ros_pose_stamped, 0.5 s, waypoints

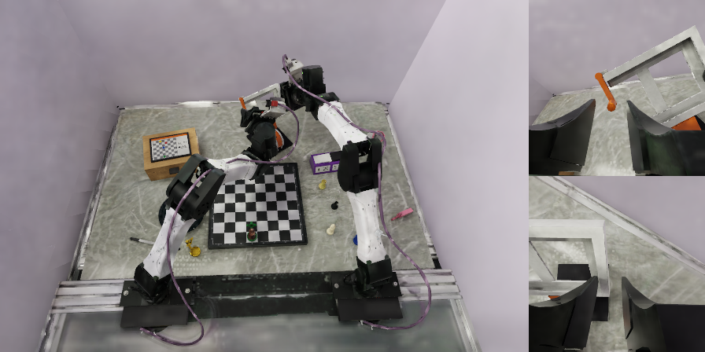R 630 -101 156, 73 47 -50, 53 -84 -2, 31. L 541 28 196, 97 22 9, 24 -88 -41, 40. Camera -173 22 953, 52 -4 -86, -4 -100 2
right_pose: {position: {x: 0.6302, y: -0.1010, z: 0.1563}, orientation: {x: -0.834, y: -0.237, z: -0.477, w: 0.147}}
right_gripper: {position: 0.0309}
left_pose: {position: {x: 0.5406, y: 0.0278, z: 0.1965}, orientation: {x: -0.670, y: 0.070, z: -0.700, w: 0.236}}
left_gripper: {position: 0.0396}

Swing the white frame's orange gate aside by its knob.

right_pose: {position: {x: 0.6275, y: -0.0933, z: 0.1526}, orientation: {x: -0.836, y: -0.237, z: -0.472, w: 0.149}}
right_gripper: {position: 0.0303}
left_pose: {position: {x: 0.5549, y: 0.0322, z: 0.1921}, orientation: {x: -0.676, y: 0.079, z: -0.696, w: 0.231}}
left_gripper: {position: 0.0398}
